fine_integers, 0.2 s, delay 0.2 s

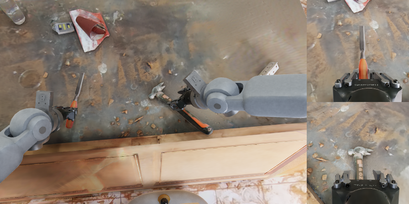R 475 -55 67, 38 34 -86, 66 -75 0, 59. L 466 321 75, 49 -11 -86, -21 -98 1, 24. Camera 106 58 973, 37 -4 -93, -10 -100 0
47509,-5544,6716,-26779,-10193,-7282,5941,46592,32137,7517,29605,-3060,7965,2389

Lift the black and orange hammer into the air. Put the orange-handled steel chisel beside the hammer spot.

47340,-5201,6923,-26700,-10263,-7310,5948,46186,33470,5860,30247,-107,8130,0
